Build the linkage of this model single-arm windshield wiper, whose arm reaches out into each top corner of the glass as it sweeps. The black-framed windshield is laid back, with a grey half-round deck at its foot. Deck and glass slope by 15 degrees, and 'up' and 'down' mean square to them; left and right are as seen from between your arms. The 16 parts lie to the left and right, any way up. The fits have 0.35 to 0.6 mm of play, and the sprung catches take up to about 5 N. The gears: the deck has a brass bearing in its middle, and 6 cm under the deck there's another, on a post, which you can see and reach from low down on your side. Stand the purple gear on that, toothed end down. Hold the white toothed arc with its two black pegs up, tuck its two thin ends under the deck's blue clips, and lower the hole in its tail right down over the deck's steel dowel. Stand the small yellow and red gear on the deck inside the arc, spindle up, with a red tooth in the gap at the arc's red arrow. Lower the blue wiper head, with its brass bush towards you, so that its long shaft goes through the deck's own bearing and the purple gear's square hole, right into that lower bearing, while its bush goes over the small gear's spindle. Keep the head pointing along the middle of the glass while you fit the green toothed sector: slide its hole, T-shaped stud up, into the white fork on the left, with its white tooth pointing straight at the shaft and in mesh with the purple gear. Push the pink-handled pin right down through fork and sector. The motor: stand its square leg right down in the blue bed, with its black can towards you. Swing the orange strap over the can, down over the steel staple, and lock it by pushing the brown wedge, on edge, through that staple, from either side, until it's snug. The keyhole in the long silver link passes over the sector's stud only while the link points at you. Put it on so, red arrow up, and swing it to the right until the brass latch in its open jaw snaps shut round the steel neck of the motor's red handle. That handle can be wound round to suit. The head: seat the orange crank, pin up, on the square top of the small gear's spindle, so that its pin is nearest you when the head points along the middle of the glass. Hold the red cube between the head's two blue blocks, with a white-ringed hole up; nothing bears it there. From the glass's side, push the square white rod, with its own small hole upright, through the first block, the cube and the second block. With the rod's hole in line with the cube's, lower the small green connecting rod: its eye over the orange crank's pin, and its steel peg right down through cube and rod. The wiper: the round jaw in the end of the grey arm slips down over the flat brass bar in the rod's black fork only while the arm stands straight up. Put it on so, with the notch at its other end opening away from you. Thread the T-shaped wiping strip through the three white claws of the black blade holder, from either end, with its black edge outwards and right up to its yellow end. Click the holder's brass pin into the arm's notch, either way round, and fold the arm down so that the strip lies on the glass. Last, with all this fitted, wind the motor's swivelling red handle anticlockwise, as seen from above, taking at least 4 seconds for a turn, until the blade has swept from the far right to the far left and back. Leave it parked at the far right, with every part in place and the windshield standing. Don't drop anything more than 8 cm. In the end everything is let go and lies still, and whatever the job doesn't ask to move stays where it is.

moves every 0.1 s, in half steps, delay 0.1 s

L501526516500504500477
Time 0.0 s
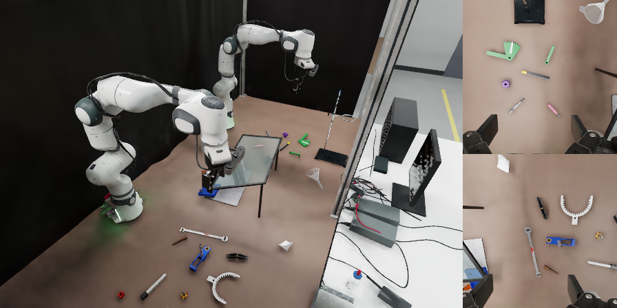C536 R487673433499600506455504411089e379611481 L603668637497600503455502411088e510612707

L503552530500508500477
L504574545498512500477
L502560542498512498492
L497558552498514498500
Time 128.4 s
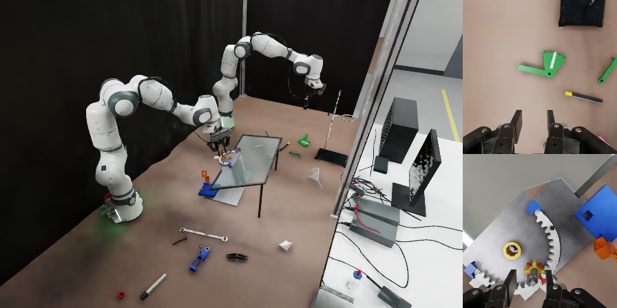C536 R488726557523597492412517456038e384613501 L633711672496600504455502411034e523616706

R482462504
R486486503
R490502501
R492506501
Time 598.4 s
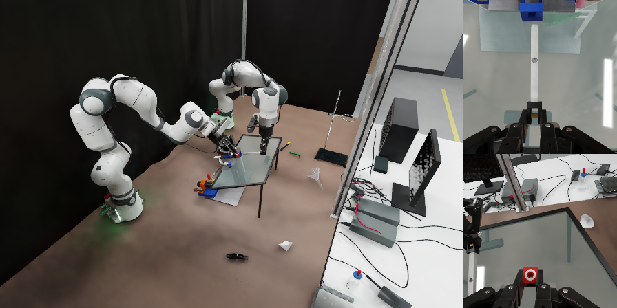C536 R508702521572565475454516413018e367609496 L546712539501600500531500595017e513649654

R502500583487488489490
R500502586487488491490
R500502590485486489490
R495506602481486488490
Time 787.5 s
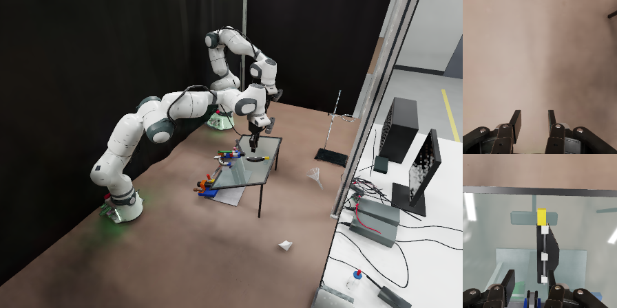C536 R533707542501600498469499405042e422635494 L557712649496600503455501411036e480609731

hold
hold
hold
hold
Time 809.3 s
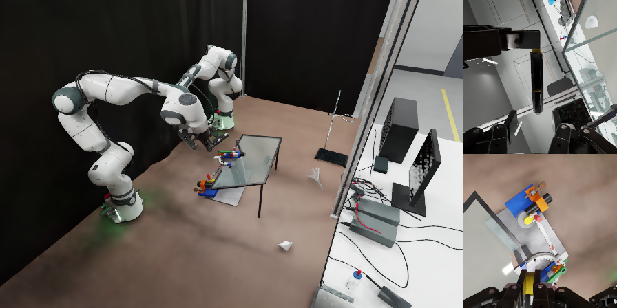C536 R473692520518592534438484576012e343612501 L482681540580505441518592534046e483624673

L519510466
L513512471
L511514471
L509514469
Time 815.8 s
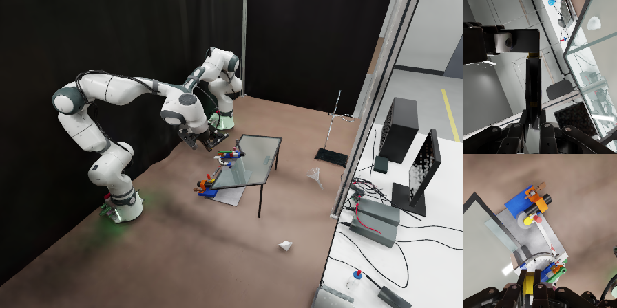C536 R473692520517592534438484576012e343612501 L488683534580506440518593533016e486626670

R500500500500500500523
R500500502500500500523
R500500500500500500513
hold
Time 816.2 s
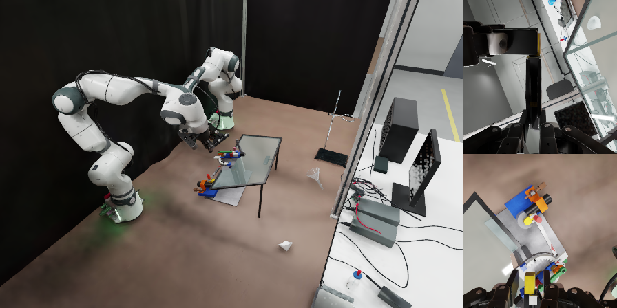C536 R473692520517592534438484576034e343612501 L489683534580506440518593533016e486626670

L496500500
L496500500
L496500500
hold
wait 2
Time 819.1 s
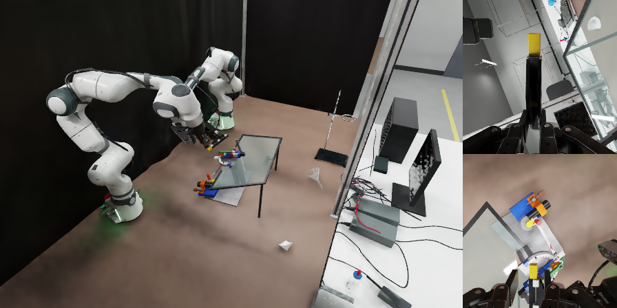C536 R469681514517593534438484577034e338614502 L488683534580506440518593533016e486626670

hold
hold
hold
hold
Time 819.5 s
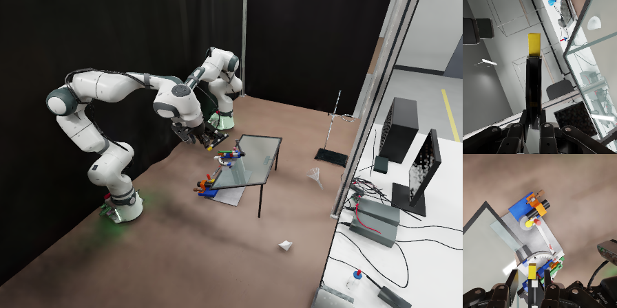C536 R469681514517592534438483577034e338613501 L488683534580506440518593533016e486626670

R528492501514504501500
R552486503530506503500
R574484505544510504500
R587484510552510507500
R591488512556510507500
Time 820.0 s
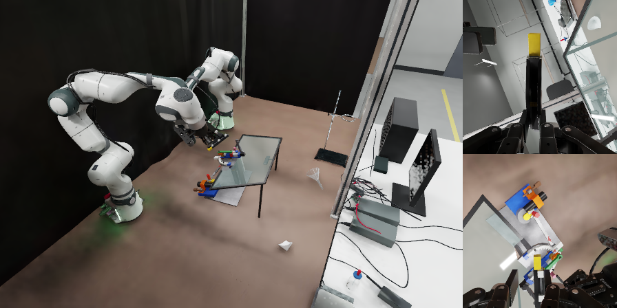C536 R474679513518588543441475577034e343612498 L488683534580506440518593533016e486626670

R589490516556510507500
R587492518556510507500
R583494518556510505500
R583498518556510505500 L517494510485498507490
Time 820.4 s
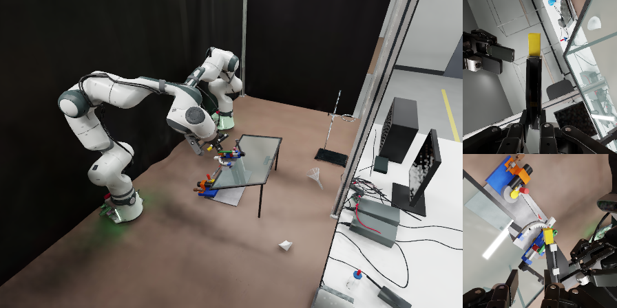C536 R486680513518575563447453571034e358609492 L488683534580506440518593533016e486626670

R583504516556510503500 L536488519470496515490
R585512514556510503500 L550484529458494518490
R587518512556512503500 L559482536454494520490
R589526510556512503500 L560478542452496520490
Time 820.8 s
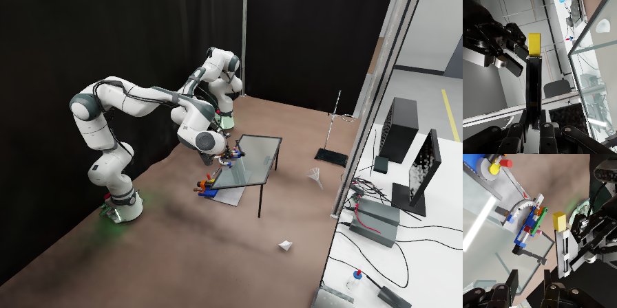C536 R496683514520557579453435559034e372610487 L492682534581504442509598519016e487626670

R592532508556512503500 L556474545452496520490
R592538506554512503500 L550470547452496518490
R592540502552512503500 L546468546454496518490
R574526499540510502500 L535472539465498511490
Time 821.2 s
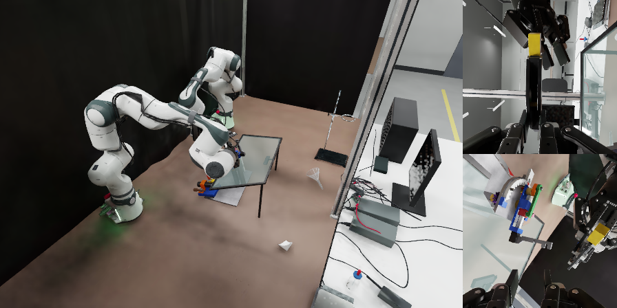C536 R507691515523537590458420543034e388613482 L500681538584499445496600494016e489625671

R553506497528508499500 L533476537465498511490
R535486495516506495500 L535478537461498514490
R520468496512506495500 L537478538454498516490
R514462495509506495500 L537478536452498518490
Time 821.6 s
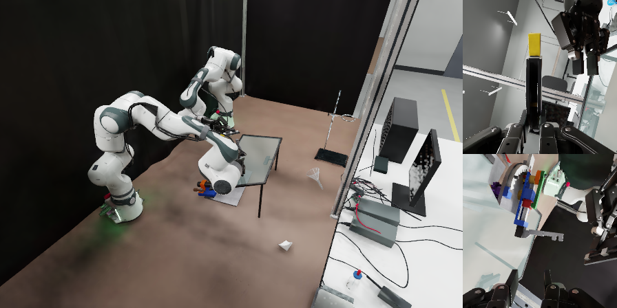C536 R514698516524527593461415535034e399618479 L503680541586496448488595473016e489625671

R511464495509506495500 L535480533452496518490
R508468497508506497500 L531482531452496518490
R504474496508504497500 L527484529452496520490
R500482498504504498500 L526490526452496520490
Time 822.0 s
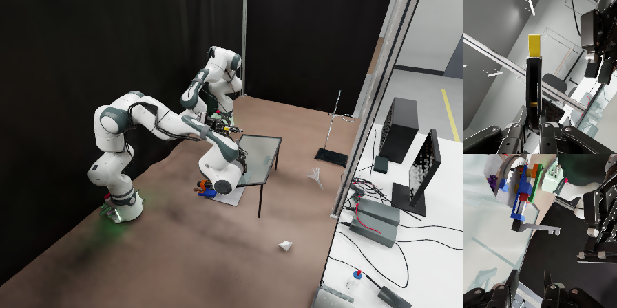C536 R516695515525525594460415533034e399618479 L507678543588492452479583448016e489625671

R498490502 L524496524452494522490
R496496504 L524500520452494522490
R495502506 L522506518454492524490
R496504504 L521510514454492524490
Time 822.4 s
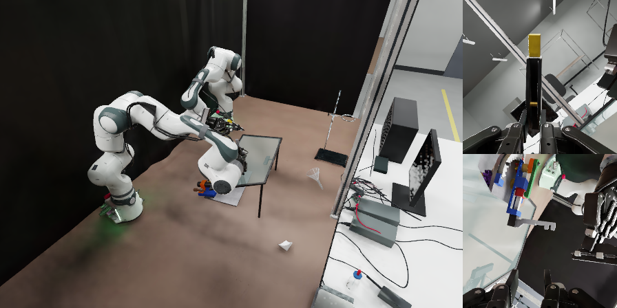C536 R516693515526523594459414532034e398618479 L510676546589489456473564428016e490625671

R496506500 L517510512453490526490
R498506498 L515512511453490528490
R500504498 L511514511453488528490
L509518511455488530490
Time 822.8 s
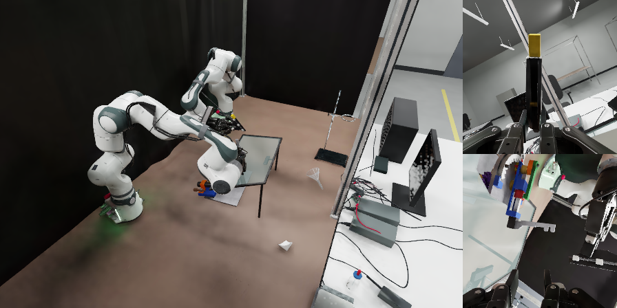C536 R515693515526523594460414532034e397618479 L512676546591487461468539414016e490626669

L507520511455488530490
L507520511455488530490
L507532511459490528490
L505544511466490525490
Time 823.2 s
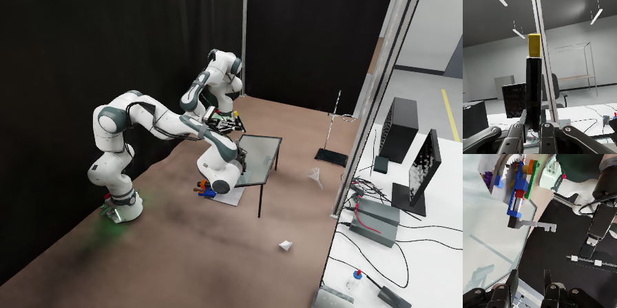C536 R515693515527523593460414533034e397618479 L513677547593490466467512406016e490629666

L503542510480492518490
L501544510491492513490
L501540512499492510490
L501536512501494508490
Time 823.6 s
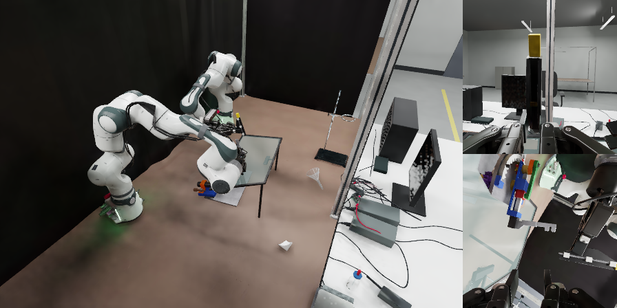C536 R515693515527523593460414533034e397617479 L513681547594492468468498405016e490631664

L501534512503494506490
L501530512503494506490
L501528512504494504490
L501528512502494504490
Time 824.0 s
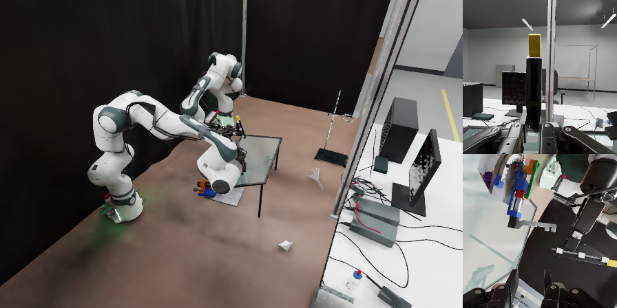C536 R515693515527523593460414533034e397617479 L513685547595492469468498405016e491633662

L501526510502494504490
L501520510502494504490
L501514508504494504490
L503508508504496504490
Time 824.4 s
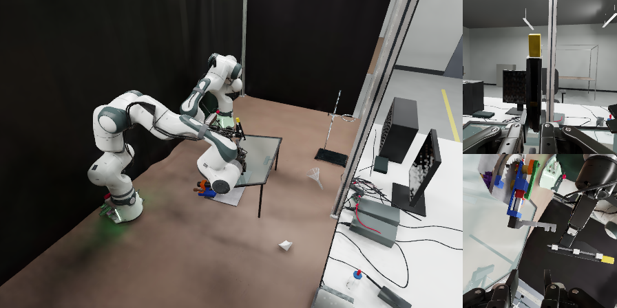C536 R515693515527523593460414533034e397617479 L513688547595493469469497405016e491634661

L503506508502496504490
L503504510504496504490
L503504510504496504490
L503504510
L501502506
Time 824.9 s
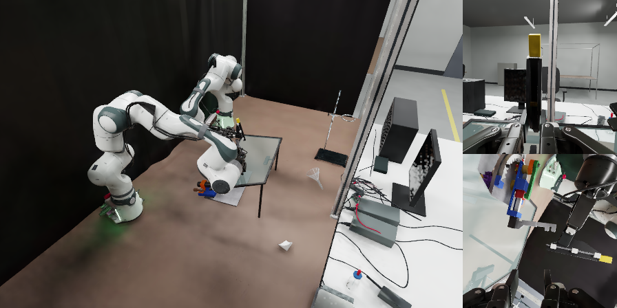C536 R515693515527523593460414533034e397617479 L513689547595494470470497405016e491634661

L502498504
L502496502
L502496500
L500494500
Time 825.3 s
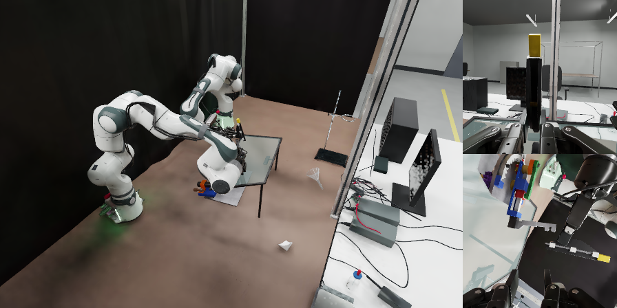C536 R515693515527523593460414533034e397617479 L513690548596495471471497404016e490634661

L500494500
L500494500
L500496500
hold
hold
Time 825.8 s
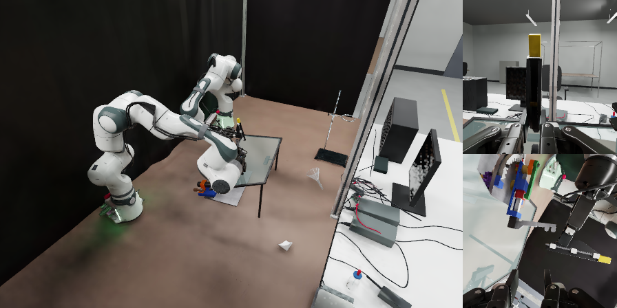C536 R515693515527523594460414533034e397617479 L513689548596495471471497404016e490634661

hold
hold
hold
L500506500499502494490
L502510498497504492490
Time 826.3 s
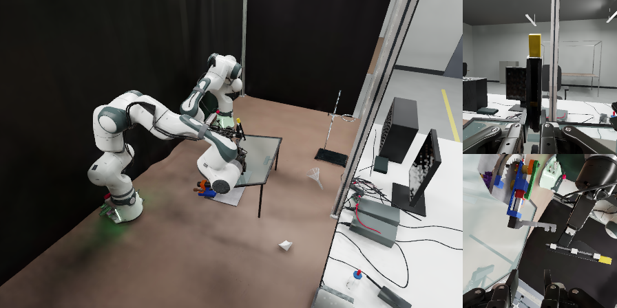C536 R515693515527523593460414533034e397617479 L513689548596495471471498404016e490634661

L502516496497504490490
L503518492495504489490
L503522488493504491490
L503524484493506493490
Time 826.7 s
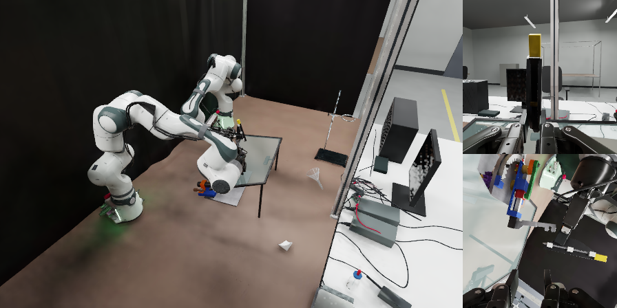C536 R515693515527523593460414533034e397617479 L514691549596494471471501404016e490634661

L504528482491506493490
L504532480490506495490
L504536478490504495490
L504540478492504495490
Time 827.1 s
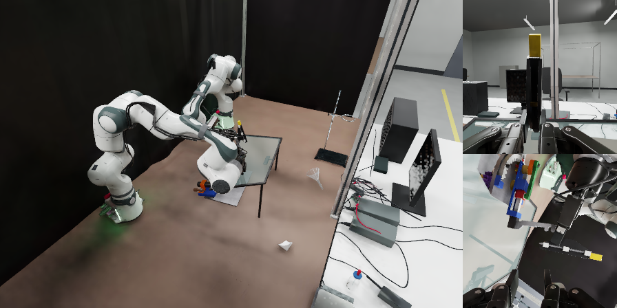C536 R515693515527523593460414533034e397617479 L516693549595492471471501404016e490635660

L506548480492504497490
L508554481492504497490
L508556483494502499490
L508562483494502499490
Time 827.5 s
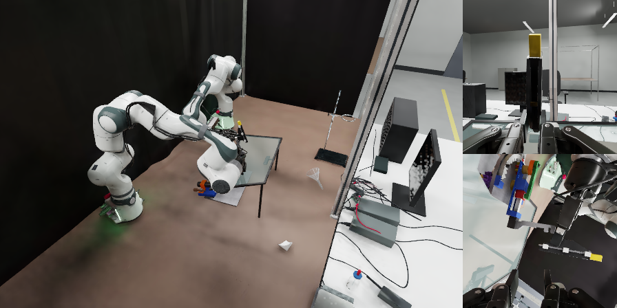C536 R515693515527523593460414533034e397617479 L516693548595490470470501405016e490635660

L506570482
L506570482494502501490
L503574484
L503580484
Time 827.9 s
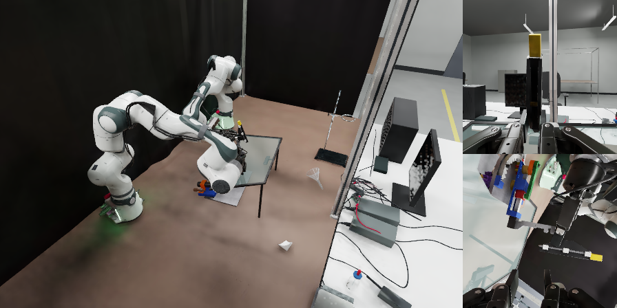C536 R515693515527523593460414533034e397617479 L516693548595489470470500405016e490635660

L504580482
L506580482
L506580482497502506490
L506580482497502506490
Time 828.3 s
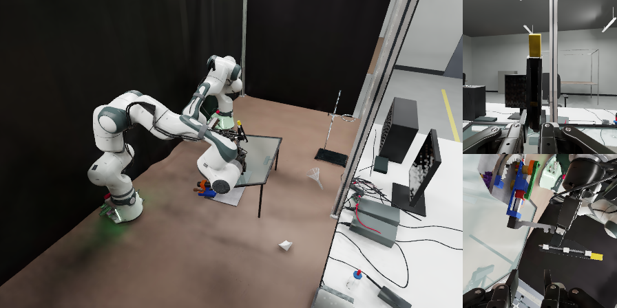C536 R515693515527523593460414533034e397617479 L516693548595488470470500405016e489636659

L506580482497502506490
L506580482497502506490
L506580482497502506490
L506580482497502506490
L504570482497502506490
L501560484497502506490
L499550484497504506490
L497540484497504506490
L495530486497504506490
L493520485499504506490
L491510485499504506490
L491500487499504506490
L491490489499504506490
L491480491
L493482493
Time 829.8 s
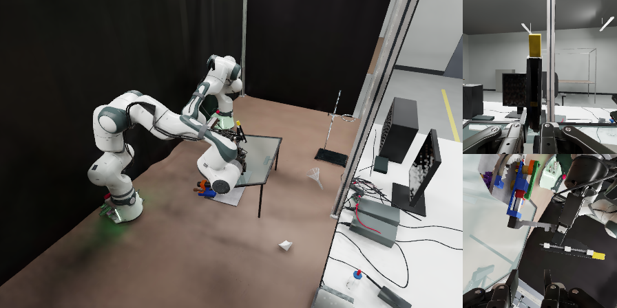C536 R515693515527523593460414533034e397618479 L514692547594489468468499405016e489635660

L496488496
L500498496
L502504498
L502506498
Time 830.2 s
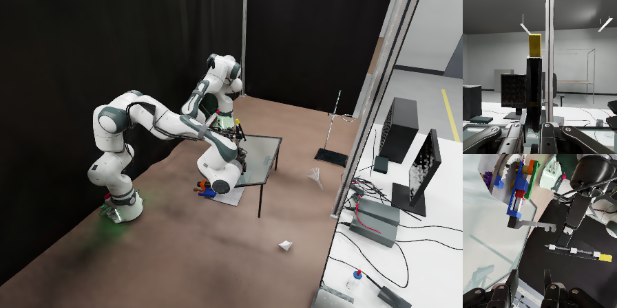C536 R515693515527523593460414533034e397618479 L514690547594489468467499406016e489634661

L502506498
L500506498
L500506498
L500506498
